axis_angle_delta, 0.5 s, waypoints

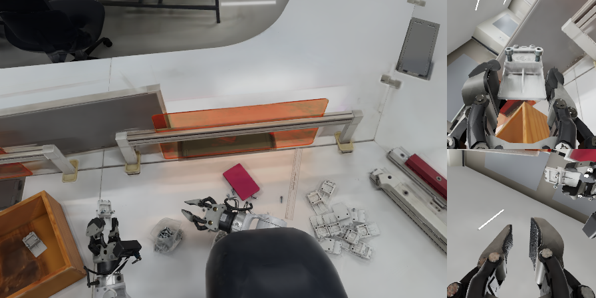R 426 128 305, 46 88 -8, -86 42 -29, 19. L 419 367 275, 97 8 22, 23 -57 -79, 49. Camera 59 38 1257, 50 -3 -87, -10 -99 -2

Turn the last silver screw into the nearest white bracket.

right position: 0.0 0.0 0.0; gripper: 1.9
left position: -1.7 16.4 -1.1; rotation: -0.75 0.21 0.62 34.5; gripper: 0.4
